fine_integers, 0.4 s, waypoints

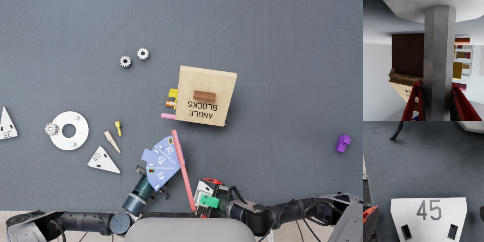R 137 -57 28, 20 61 -76, 94 -33 -1, 98. L 266 68 80, 81 -50 -30, 52 85 -1, 24. Camera 279 0 995, 11 1 -99, -2 -100 -1
13745,-5736,2844,-21375,-15145,-7699,9773,26628,6768,7962,5054,18304,-3896,2396

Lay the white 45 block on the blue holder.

14058,-4792,1200,-21321,-15279,-7734,9813,26407,6780,7758,5051,18465,-3938,0
